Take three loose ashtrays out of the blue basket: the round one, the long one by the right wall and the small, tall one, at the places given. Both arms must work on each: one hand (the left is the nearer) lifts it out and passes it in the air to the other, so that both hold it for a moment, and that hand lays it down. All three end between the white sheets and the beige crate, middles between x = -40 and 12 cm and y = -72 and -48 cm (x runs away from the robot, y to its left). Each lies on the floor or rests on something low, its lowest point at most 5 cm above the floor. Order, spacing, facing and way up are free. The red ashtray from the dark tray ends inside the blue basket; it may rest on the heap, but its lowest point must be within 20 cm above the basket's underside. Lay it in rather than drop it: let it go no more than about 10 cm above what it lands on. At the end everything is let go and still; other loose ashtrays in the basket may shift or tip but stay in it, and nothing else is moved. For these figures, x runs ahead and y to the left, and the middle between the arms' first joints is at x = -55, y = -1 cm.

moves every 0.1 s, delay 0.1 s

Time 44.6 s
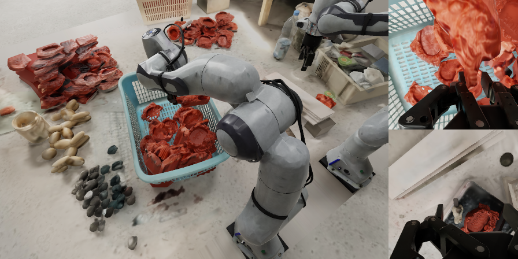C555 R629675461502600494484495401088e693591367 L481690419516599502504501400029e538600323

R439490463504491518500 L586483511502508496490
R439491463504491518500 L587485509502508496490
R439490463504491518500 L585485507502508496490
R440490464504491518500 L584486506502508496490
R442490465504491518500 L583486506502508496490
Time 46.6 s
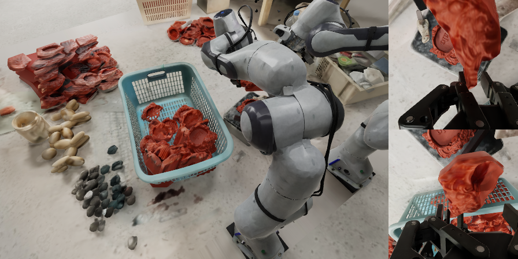C555 R576667434460591498509502400088e696592363 L554681437533594501473510404029e553597321

R501498499 L502502497
R501498499 L502504497
R501498499 L501503498
R502498499
R502498499
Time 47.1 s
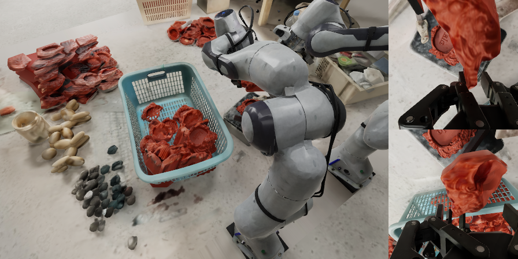C555 R576667434460591498509502400088e696592363 L554682436533595500473510404029e553596320

R502498499
R502499499
hold
hold
hold
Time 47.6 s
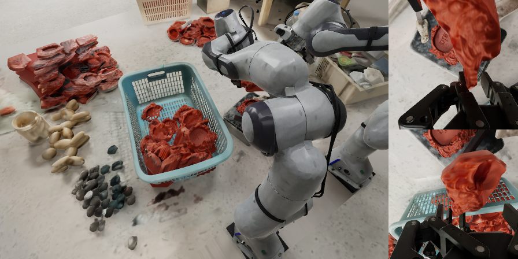C555 R576667434459591499509503400088e696592363 L554681436533595501473510404029e553596320

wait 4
R497507500
R493514500
R488525501500499500500
R482534502
R479536502
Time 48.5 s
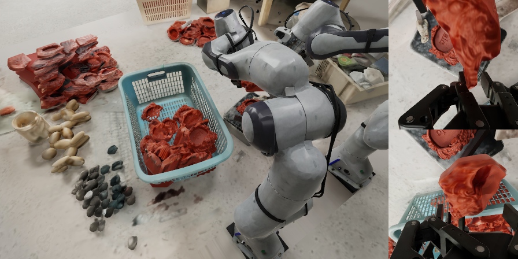C555 R576670434459591499509502400088e696592363 L554681436533595501473510404029e553596320

R478536503500498499500
R480526503
R484516502
R486508502
R488503501
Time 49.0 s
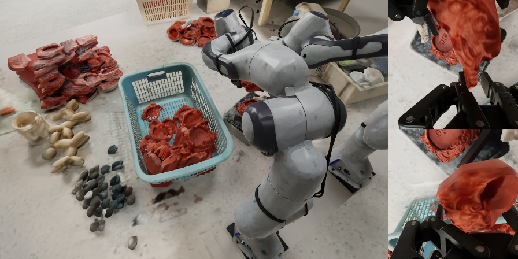C555 R573679434461592499509502400088e691591366 L554681436533595501473510404029e553596320

R488502501
R488502501
R489502501500498501460
R491502502500499500460
R494502502500499500460
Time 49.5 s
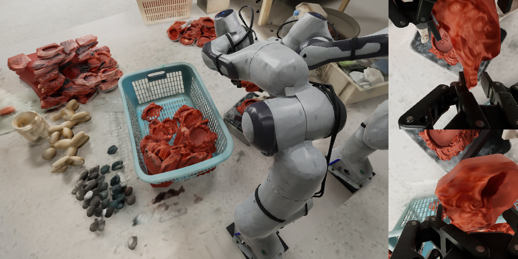C555 R572680434460592499510503401082e691591367 L554682436533595501473510404029e553596320

R497501501499500500460
R498501501499500500460 L502499501
R499501501499501500460 L503499501
L503499501
L503499500
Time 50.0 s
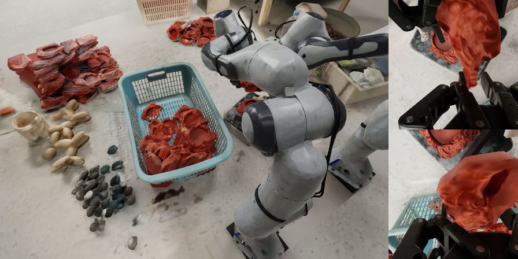C555 R570680434460592499511503401077e689591368 L553682436532595501474510404029e553596320

L503499500
L503499500
L503499500
L503499500
L503499500
L503499500
L503499500500501500524
L503499500500501500524
L503499500500501500524
L502499500500500500518
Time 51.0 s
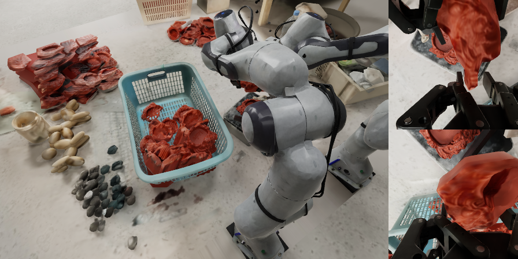C555 R570681434460592498511503401077e689591368 L554682436533594501473510404041e553596320

R500497500 L496500499499499500506
R501494500 L494501499
R502494499 L493501499
R503495498 L494501499
R504497498 L496501499
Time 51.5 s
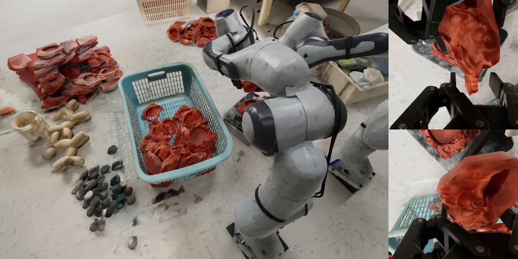C555 R569681435460592498511502401077e688591369 L555681436533594501473511404052e554596320

R504497498
R504497498
R504498498
R504499498
R504501498
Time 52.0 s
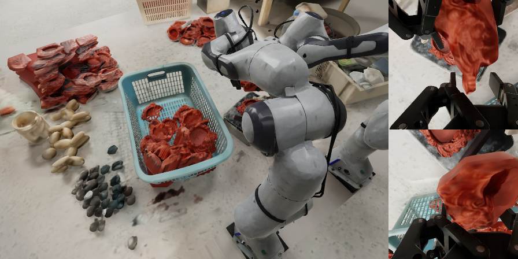C555 R569680435459591498510503401077e689591369 L554681436533594501473510404052e553596320

R504502498 L498493501
R503503498 L495486501
R515505508500504499490 L489476499500502501500
R526507518499509498490 L483470498501503501500
R546510534499516497490 L475476491501508502500
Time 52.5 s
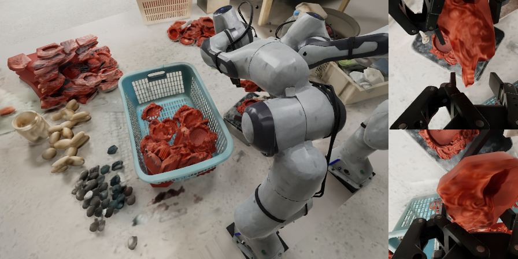C555 R571681435460592498508502400077e690591368 L553677436533594500473510404052e553596320

R562513547499522497490 L468484484502513503500
R575515557500526496490 L460497475502519504500
R582517561500528495490 L455505469502524505500
R584518562501529494490 L451512463503528506500
R584518562500529493490 L449517460503530507500
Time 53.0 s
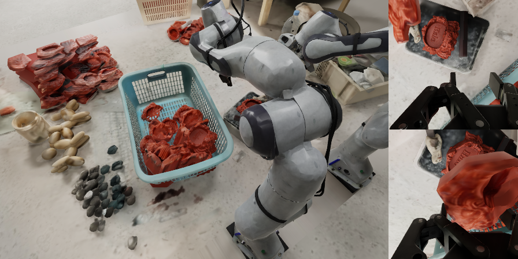C555 R594686452463593505479496402077e694592365 L541673430533594496457511411052e551596319

R583518562500530493490 L448520456503532507500
R582518563500530493490 L449522453503532507500
R581518564500529493490 L449520451503533507500
R581519565500529493490 L449517450503534507500
R580522567499529493490 L448514450504534507500
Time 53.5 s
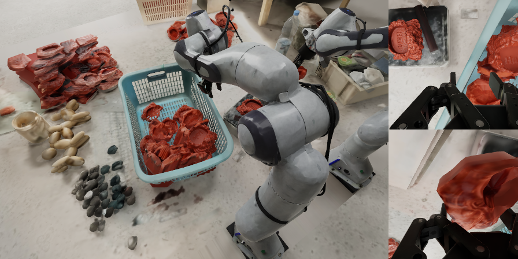C555 R626692473472595515442495419077e694592365 L522679417526596488426512434052e550595316

R580524569498529492490 L448511451504534507500
R579525571497529492490 L447508452504535507500
R578524575497529492490 L447506453505535507500
R577527576497527492490 L447504454505535507500
R576531575497526492490 L447503453505536507500
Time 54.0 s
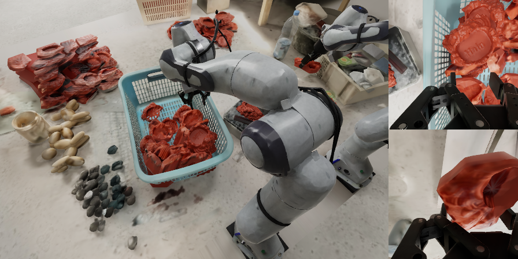C555 R656698493483596520415496448077e691591374 L501683401516597484405510469052e550594310

R570543569497521492490 L447502453504536507500
R565554563498516493490 L447502453504536507500
R551570552498509494490 L448502454504536508500
R540581542499504495490 L449503454504536508500
R524588531499501496490 L451504455503535507500
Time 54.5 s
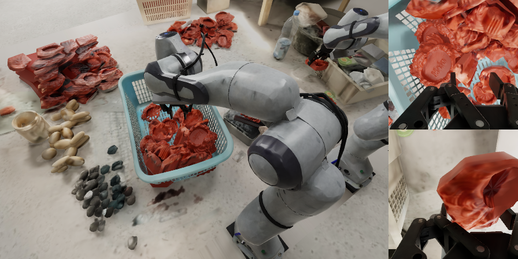C555 R678710510492597521405499470077e688593393 L482683387505599485400507507052e551592304

R514590524499498497490 L453505456503534507500
R507584519500497498490 L460511462503530506500
R502578516500496499490 L466518467502526506500
R500566514500496500490 L476527474501520505500
R500556513500496500490 L483533480500516505500
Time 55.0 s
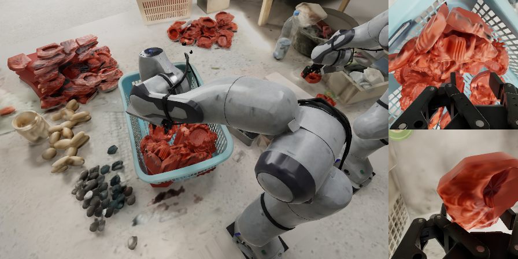C555 R685739515496598520404501474077e684602414 L464685373496599489409501542052e552592298

R500546513500497500490 L489537485500512504500
R500539512501497500490 L492539489500509504500
R499532511501497500490 L493537492499507503500
R499531508500496500490 L493535494499506503500
R499527506499496501490 L493525496499505503500
